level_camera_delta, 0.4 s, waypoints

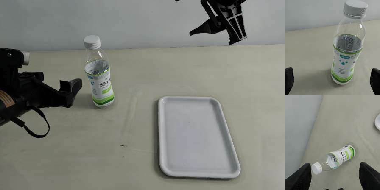R 88 147 360, -38 71 59, 42 70 -58, 63. L -196 294 340, 29 36 89, 96 -4 -29, 100. Camera 470, 0 71 71, 100 0 0

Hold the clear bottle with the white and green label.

R391552515461507508499 L542568537494510507500
